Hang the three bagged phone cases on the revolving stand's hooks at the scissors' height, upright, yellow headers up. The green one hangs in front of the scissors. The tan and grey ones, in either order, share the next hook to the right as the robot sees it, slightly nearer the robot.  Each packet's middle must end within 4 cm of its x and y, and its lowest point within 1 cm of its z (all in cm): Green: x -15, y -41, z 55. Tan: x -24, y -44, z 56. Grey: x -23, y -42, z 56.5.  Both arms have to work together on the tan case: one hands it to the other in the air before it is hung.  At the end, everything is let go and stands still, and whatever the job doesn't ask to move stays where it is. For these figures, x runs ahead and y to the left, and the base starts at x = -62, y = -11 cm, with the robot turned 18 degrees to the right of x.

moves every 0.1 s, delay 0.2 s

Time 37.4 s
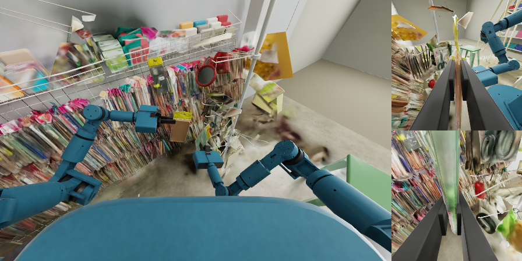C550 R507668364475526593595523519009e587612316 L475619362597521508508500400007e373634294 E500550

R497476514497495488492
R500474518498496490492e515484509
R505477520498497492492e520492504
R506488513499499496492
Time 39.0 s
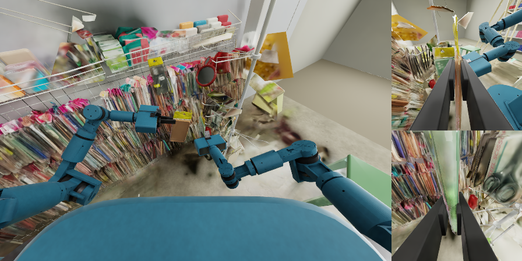C550 R510656374475538589596500527009e602615314 L475619362597521508508500400007e373634294 E500550

R502500501
R502500501
R502500501e505511491
R502500501e505513490
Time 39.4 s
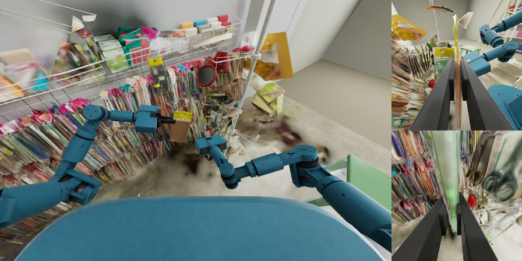C550 R511657374475538589596501527009e604619312 L475619362597521508508500400007e373634294 E500550

hold
hold
hold
hold
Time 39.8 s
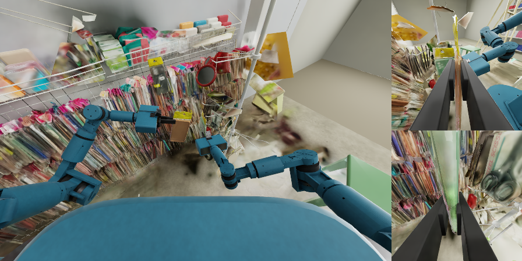C550 R511658374475538589596501527009e605622309 L475619362597521508508500400007e373634294 E500550

hold
R501500501
R502500502
R502500502
R502501501e503507494
R502501501e503508493
R502501501
R502501502
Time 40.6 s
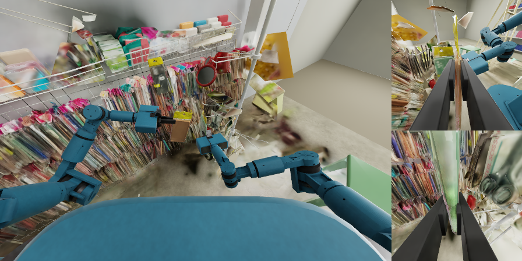C550 R512658375475538589596501527009e606623309 L475619362597521508508500400007e373634294 E500550

R502501502
R502500501
R502500501
R502501502e503505495
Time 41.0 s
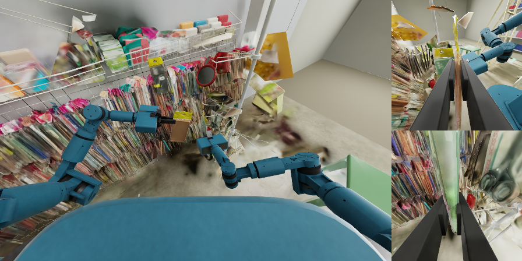C550 R513658375475538589596500526009e606624308 L475619362597521508508500400007e373634294 E500550

R501500502e502505495
R502501501
R502501500
R502501501
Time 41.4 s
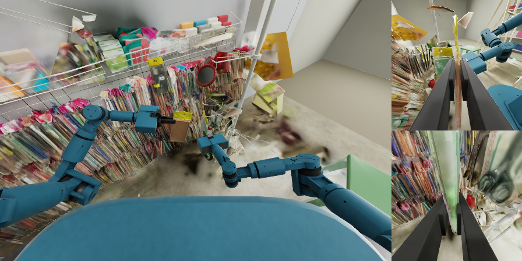C550 R513658376475538589596500527009e607624307 L475619362597521508508500400007e373634294 E500550

R502501501
R503500501
R502500501
R502501501
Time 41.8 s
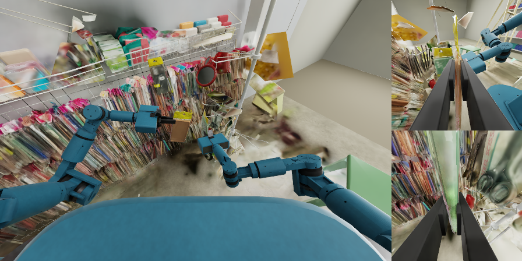C550 R514659377475538589596500527009e608625307 L475619362597521508508500400007e373634294 E500550

R502501501
R502500501
R502500500
R503501501e503504496
